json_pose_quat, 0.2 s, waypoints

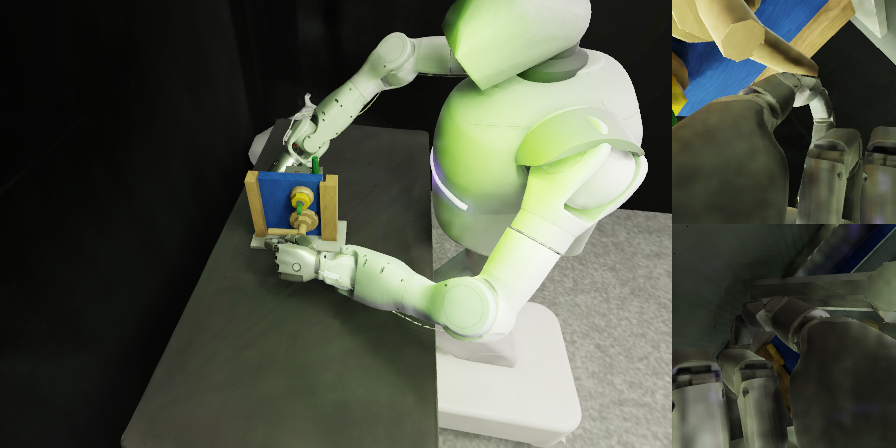R 557 -114 24, -15 40 -91, -99 -1 16, 0, tips -43 -89 190, -42 -92 190, -29 -73 101, -9 -76 96, 11 -84 87. L 552 62 81, 52 -78 -36, 84 55 3, 0, tips -37 93 186, -39 98 187, -23 80 98, -2 81 92, 15 86 84. Camera 364 727 826, 4 -70 -72, -100 -5 0
{"right": {"position": [0.557, -0.114, 0.024], "rotation": [0.089, -0.681, 0.700, 0.199], "gripper": 0.000, "thumb": [-0.043, -0.089, 0.190], "index": [-0.042, -0.092, 0.190], "middle": [-0.029, -0.073, 0.101], "ring": [-0.009, -0.076, 0.096], "little": [0.011, -0.084, 0.087]}, "left": {"position": [0.552, 0.062, 0.081], "rotation": [0.504, 0.399, 0.721, -0.259], "gripper": 0.000, "thumb": [-0.037, 0.093, 0.186], "index": [-0.039, 0.098, 0.187], "middle": [-0.023, 0.080, 0.098], "ring": [-0.002, 0.081, 0.092], "little": [0.015, 0.086, 0.084]}}

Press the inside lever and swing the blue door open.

{"right": {"position": [0.555, -0.113, 0.022], "rotation": [0.085, -0.682, 0.698, 0.201], "thumb": [-0.043, -0.088, 0.190], "index": [-0.042, -0.093, 0.190]}, "left": {"position": [0.553, 0.057, 0.080], "rotation": [0.506, 0.398, 0.720, -0.260], "thumb": [-0.037, 0.093, 0.187]}}
